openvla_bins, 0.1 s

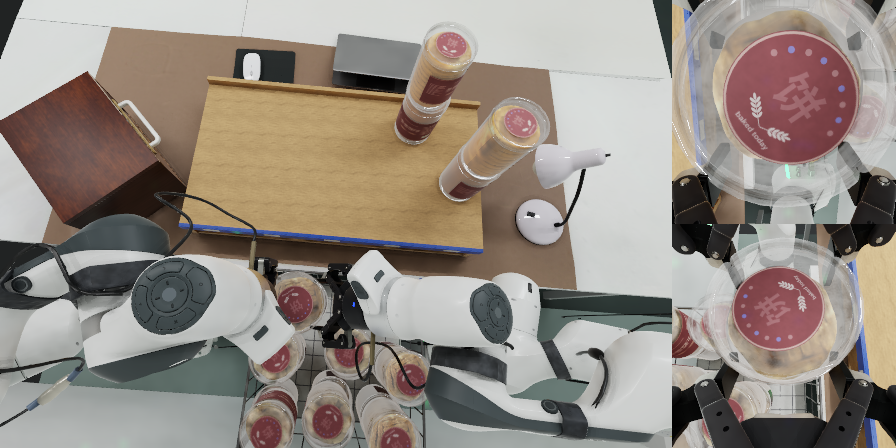R -39 155 631, -65 16 74, 7 -96 27, 83. L -119 148 626, 9 25 97, -5 97 -24, 81. Camera 970, 4 -27 -96

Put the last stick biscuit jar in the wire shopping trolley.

125 130 138 127 128 128 215 125 130 138 128 128 128 208
